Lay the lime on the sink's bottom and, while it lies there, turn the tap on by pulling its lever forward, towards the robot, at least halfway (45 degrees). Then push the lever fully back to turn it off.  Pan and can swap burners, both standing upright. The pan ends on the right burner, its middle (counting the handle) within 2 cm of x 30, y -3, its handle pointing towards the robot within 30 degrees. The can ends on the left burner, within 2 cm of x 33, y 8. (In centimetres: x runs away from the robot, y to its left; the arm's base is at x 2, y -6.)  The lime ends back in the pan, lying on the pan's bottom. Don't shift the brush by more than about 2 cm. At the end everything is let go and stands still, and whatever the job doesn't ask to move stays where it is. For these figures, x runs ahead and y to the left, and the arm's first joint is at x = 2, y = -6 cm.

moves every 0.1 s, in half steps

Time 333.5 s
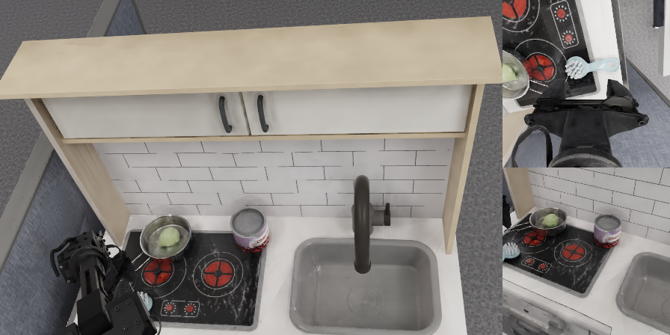C549 R412711366495600506464504407052

R500502506500512500490
R502506511498526499490
R502508520497548501494
R503514528497562501500
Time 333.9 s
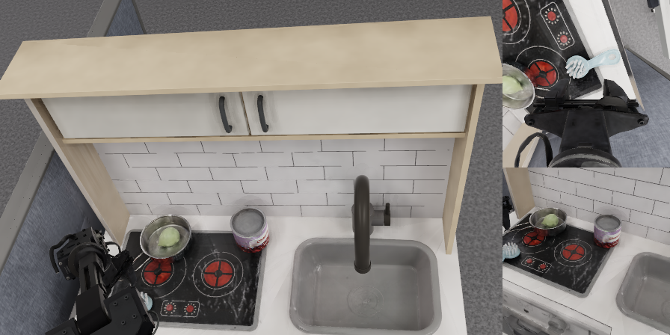C549 R411712369495600505437501422043

R507516536496576501500
R506518538496588501500
R507516541496590501500
R506518538496590501500
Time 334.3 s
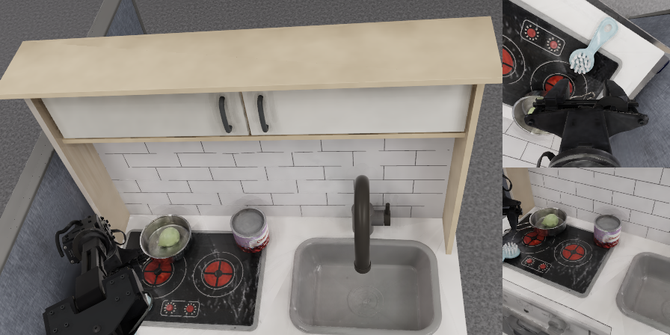C549 R413715378497600505402498478042

R508518539496590501500
R506518538496590501500
R508518539496588501500
R507518536494582500500
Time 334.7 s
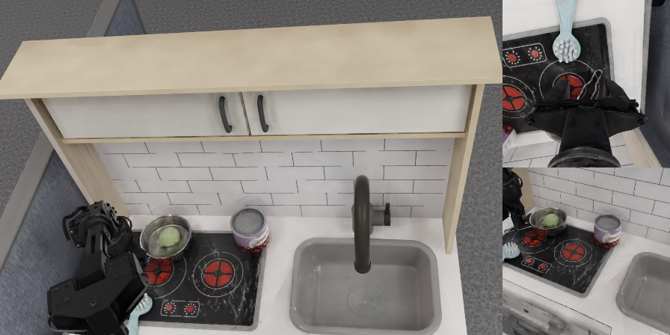C549 R414717384497600503406496535042

R509516530494568500500
R508514526496556499500
R507510517496538499500
R507508511496522499500
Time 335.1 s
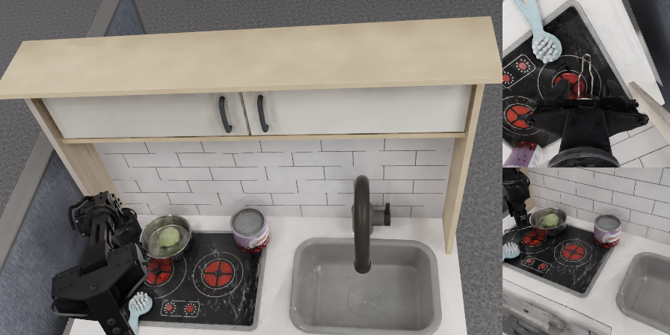C549 R415719388498600502425497566042

R505504504498512499500
R504504499
R504504499
R504502499
R504502499
R504504499
R503502499
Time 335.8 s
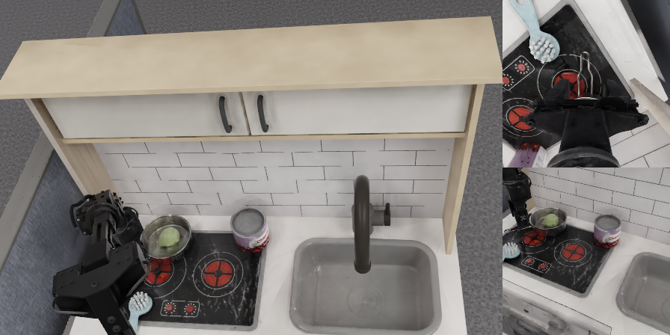C549 R415719388498600501426498567042

hold
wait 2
R500510500
R500518500500498500500
R500528500
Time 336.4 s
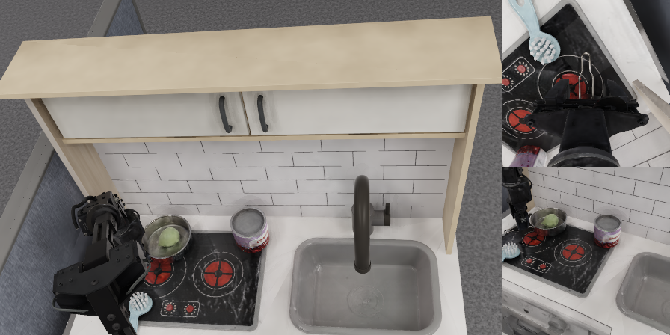C549 R415721388498600500426498567042

R499532502500496500500
R499530497
R499524496
R501512498501496498460
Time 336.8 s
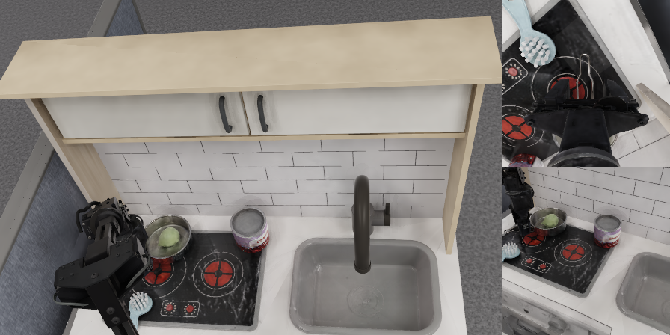C549 R416726389499600500426499568035

R498506499501496498460
R498502499502498501472
R498502499502498501479
R498502499502498501479
R499502497500498500479
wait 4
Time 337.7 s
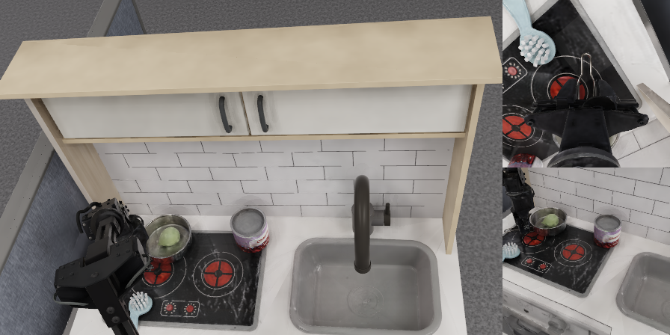C549 R416726389499600500426499567022

R498488506
R495476513
R501458509500496500490
R507446504502492501490
R534462480502484501490
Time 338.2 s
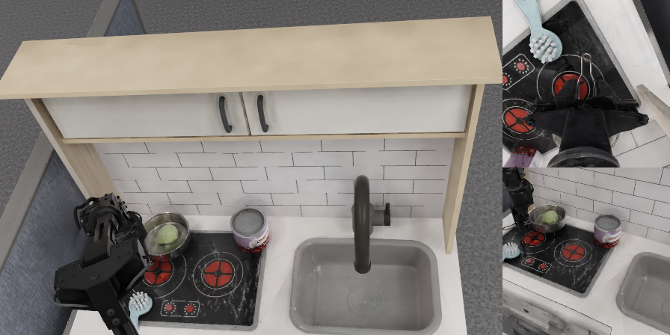C549 R417722388500600498421501562022

R560474461504476501490
R588488435502468501490
R599494426502462501490
R595492431502466501490
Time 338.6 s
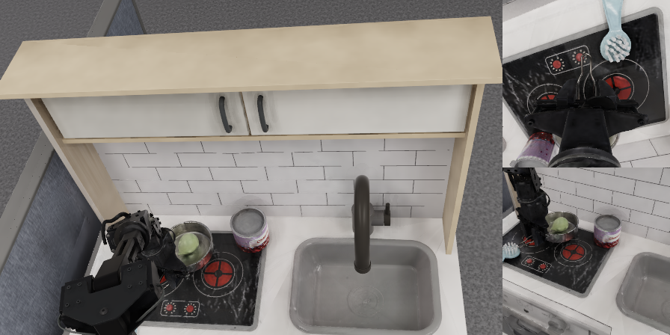C549 R434721376501600498407502537022

R586492441501470503490
R562502456501478503490
R546510469504486501490
R522518486504492501490
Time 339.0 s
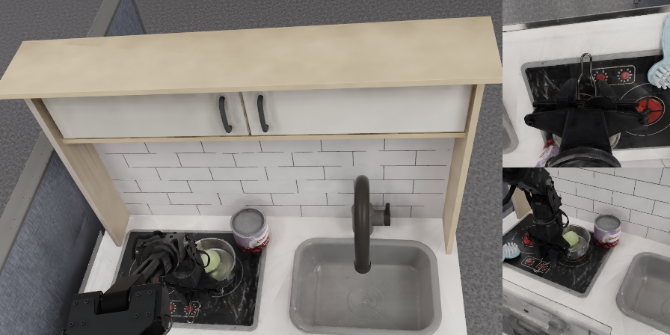C549 R445723367501600498402501521022

R508522496
R499518504
R497514501
R497508501
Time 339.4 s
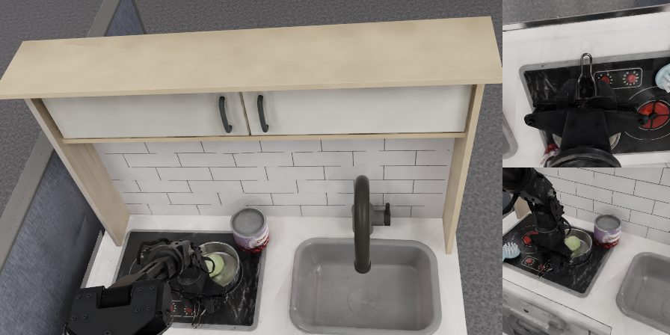C549 R446726367500600501402500521022

hold
hold
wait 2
R499498502500500500514
R499498502500500500512
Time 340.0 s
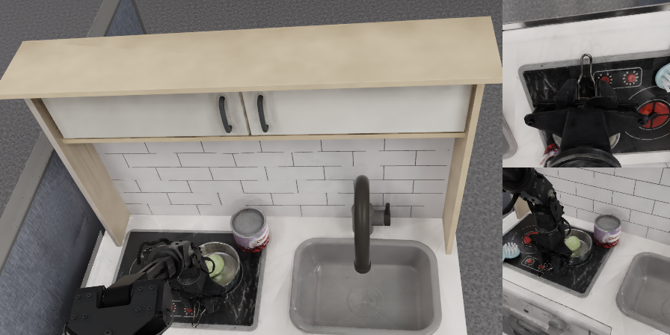C549 R446726367500600501402500521027

R499500502500500500510
R500498500
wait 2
R499484508500500500509
R501468515500500500509
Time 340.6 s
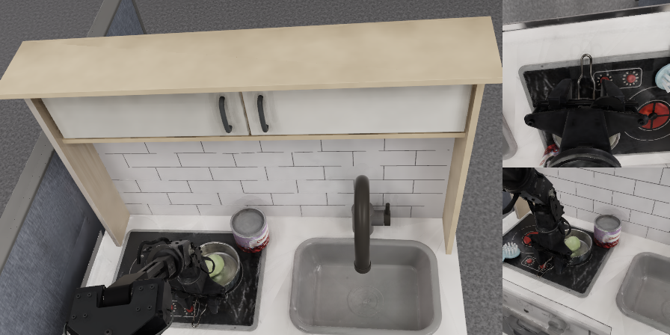C549 R446726367500600499402500521039

R507440523500486500505
R512416527502474501500
R528432541506448500488
R539460552506424500488
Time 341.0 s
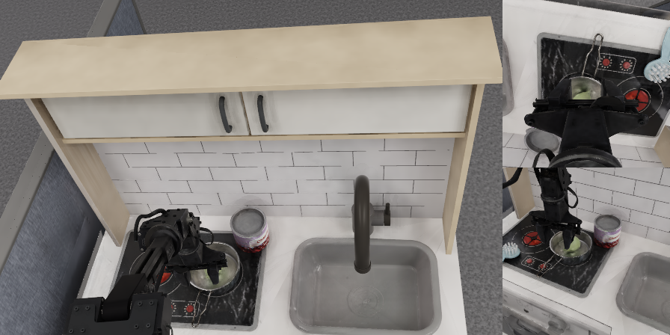C549 R448713374500600501401500489034

R545484554502416501493
R545500554498412499500
R544504555498412499500
R546502558498414499500
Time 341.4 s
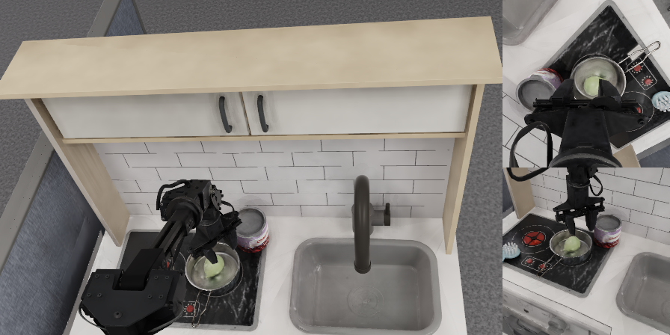C549 R455712386500600502430501429030

R540502550498428499500
R534502543498442499500
R524502529498462499500
R517502518500478500500
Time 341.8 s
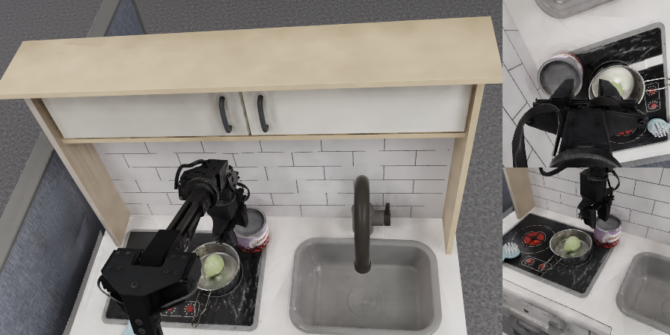C549 R460712393500600501461501408030

R508500507500490500500
R506498502
R504498499
hold
R504514499
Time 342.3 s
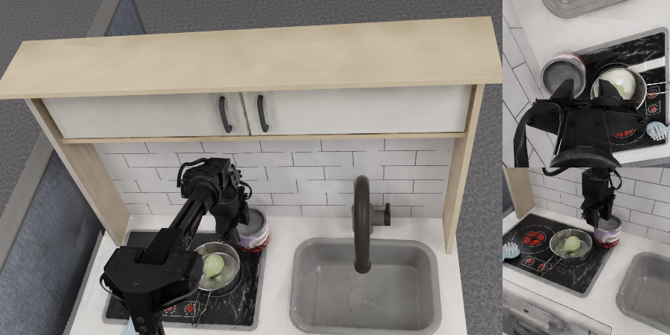C549 R460712394499600501463501407030

R506528500
R506534500
R506532502
R503520499498498499470
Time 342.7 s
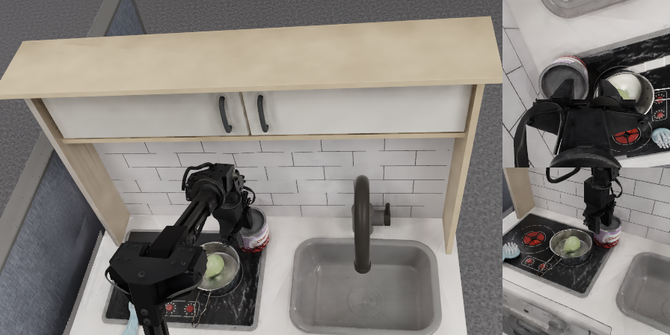C549 R461717395499600501463501407023

R503510497498498499470
R503504497500500500484
R501504498500500500494
R501502498498500499494
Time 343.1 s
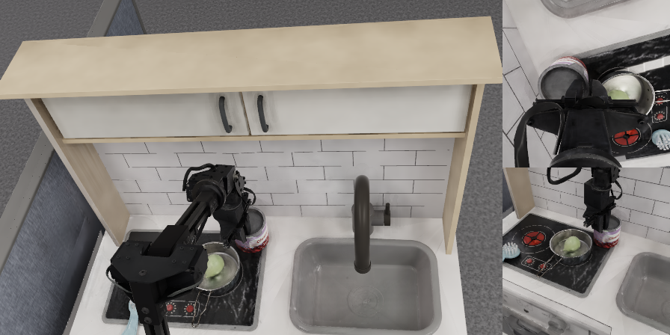C549 R461718394499600501464500407007

R503502497498500499494
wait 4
R500488506502500501494
R502472513
R498444499516502497494
R495420484527506496494
R472422469526514498494
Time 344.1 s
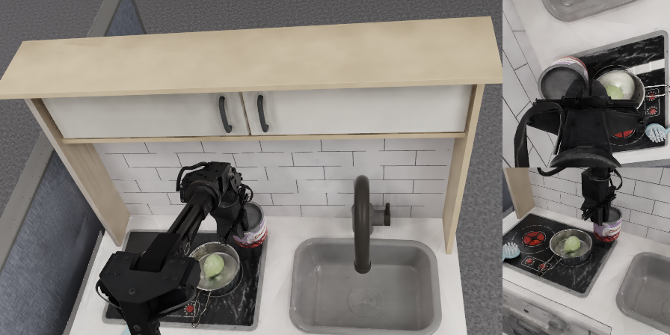C549 R461709392501600508461508408007

R452440469522520499494
R414470468508532503494
R378488473500538506494
R364502485494538506494
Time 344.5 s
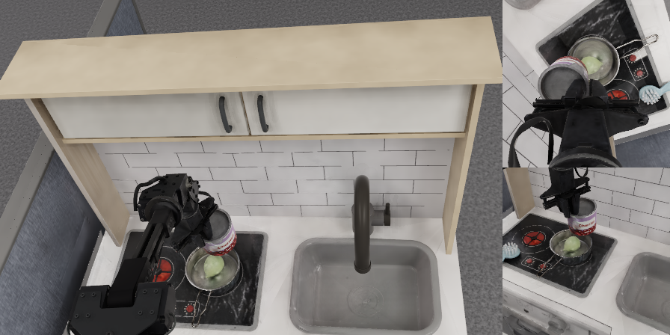C549 R444705386500599511436508424007

R363508491490540505494
R369516500488540504494
R376522504486538504494
R410534503489528502494
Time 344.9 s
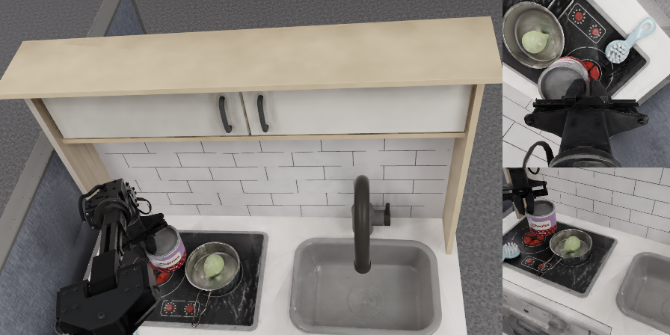C549 R421709385499600502416500446007

R436542501493518502494
R468540500497510501494
R487534502
R494522500
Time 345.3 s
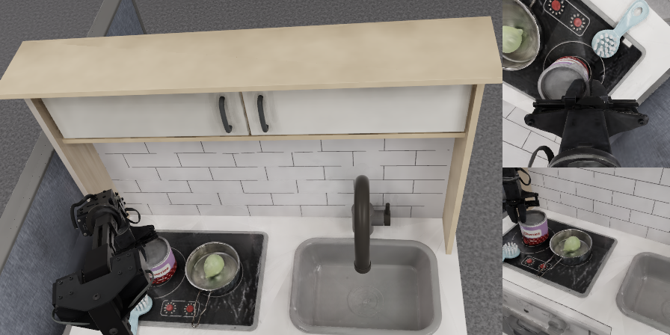C549 R416716386499600500413499452007

R494518498
R494508500
R494502500
R494500500
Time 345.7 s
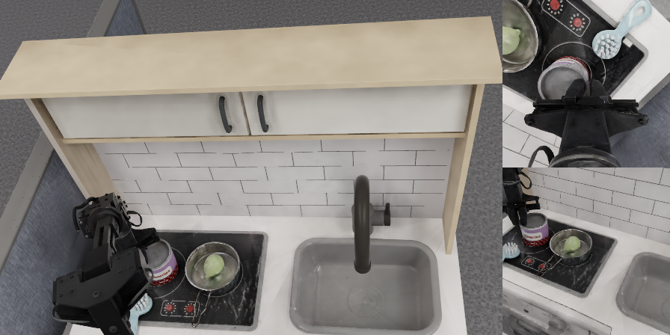C549 R417718386499600500412499452007

R494500498
R494502498
R494502500
R494502498
R496500499
R498500499
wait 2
R498500499500500500514
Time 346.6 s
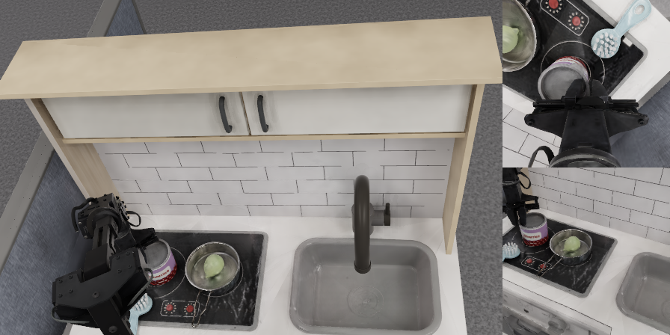C549 R416718386499600501413499451008

R500500500500500500512
R500500500500500500509
hold
hold
hold
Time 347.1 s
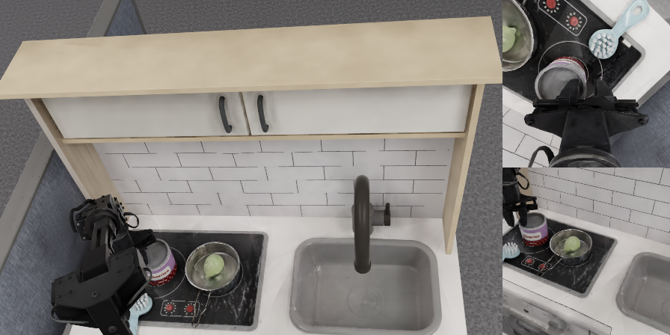C549 R415718385499600500413499451018

R500482506502502501511
R500468513502502501511
R515456512508510501507
R533448507516518503500
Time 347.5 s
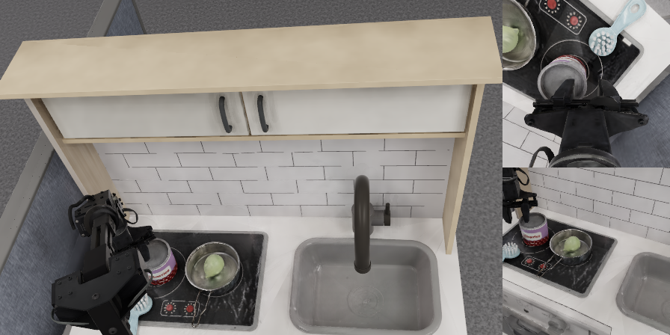C549 R416714386499600502411500454029

R578464499530538506519
R614484495544556507519
R630496492546564507510
R625496494544562507500
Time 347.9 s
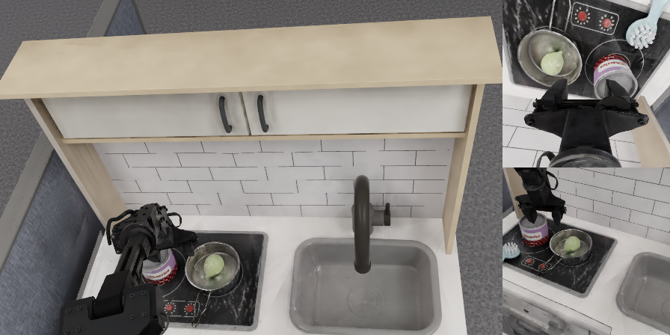C549 R438711386499595531400502492047

R590518495532544505500
R559538495522528503500
R527540496510514501500
R508532496
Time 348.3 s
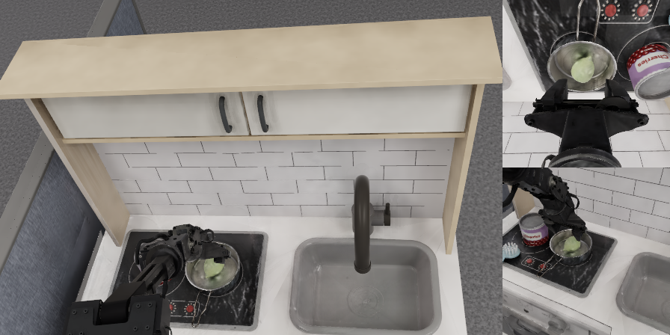C549 R449716385504590544401499511047

R503518499
R502504501
hold
hold
R502508505
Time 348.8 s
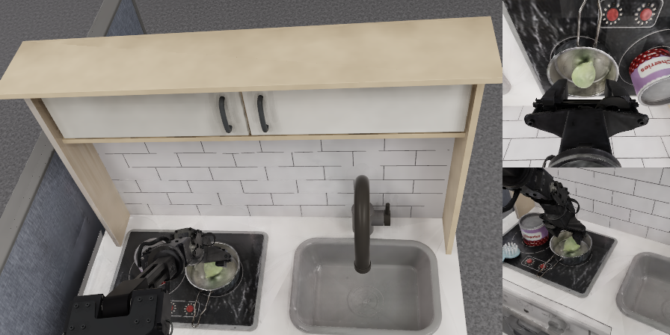C549 R449718385504590544401499511047

R503520510
R503532510
R504536508
R502530505
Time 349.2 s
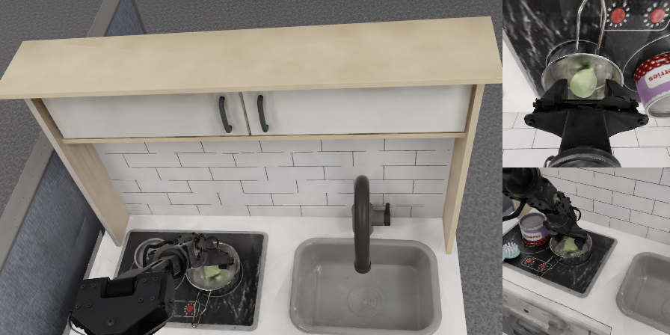C549 R449724387504590544401500511047

R501524503
R501512503
hold
R502498501503500499460
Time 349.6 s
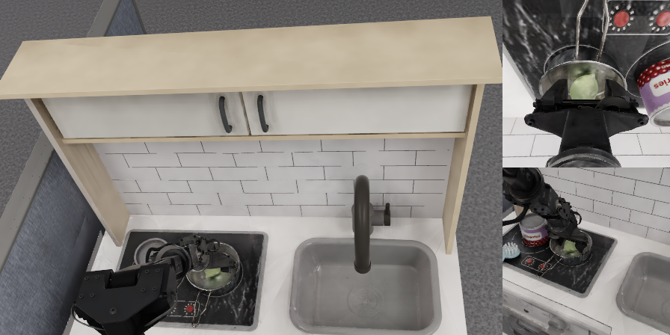C549 R449726387505590544401500511041

R502498501503500499460
R500500500500500500467
R500500500500500500467
R500498500500500500467
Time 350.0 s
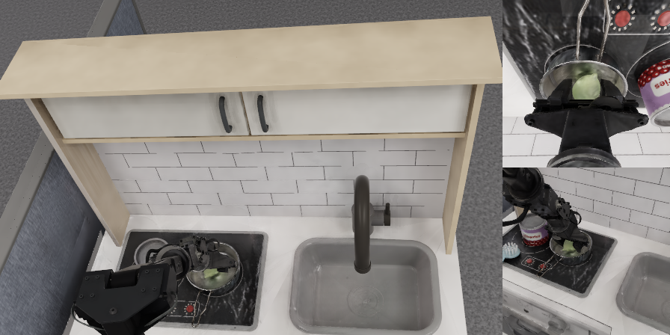C549 R449726387505589544401500511034

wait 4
R502486507
R501474515
R502450511
R504424512
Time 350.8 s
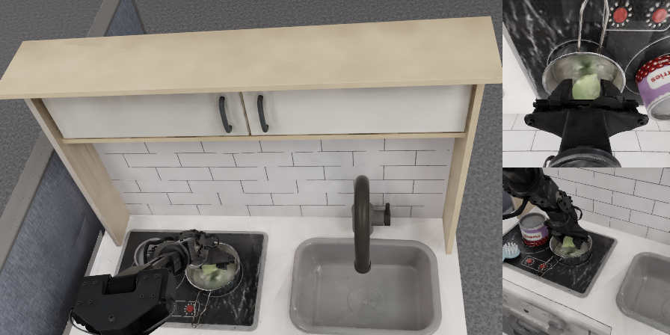C549 R449722387505591541401501510034

R523434500506502500490
R541458485
R571488461
R593510445
